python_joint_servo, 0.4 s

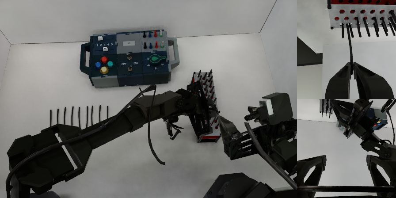R joints 31 -72 46 -17 63 21, 168 -247 386, 79 22 -57, -23 97 6, 71. L joints -59 27 -5 -32 31 -127, 252 -255 206, 8 -68 -73, 100 1 10, 3. Camera -31 -39 931, 43 -2 -90, -9 -100 -2
right.servo_j([0.544, -1.263, 0.811, -0.291, 1.102, 0.358])
right.gripper.move(0.071)
left.servo_j([-1.030, 0.477, -0.088, -0.552, 0.544, -2.224])
left.gripper.move(0.003)

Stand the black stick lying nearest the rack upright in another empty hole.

left.servo_j([-1.028, 0.477, -0.069, -0.554, 0.536, -2.210])
left.gripper.move(0.000)
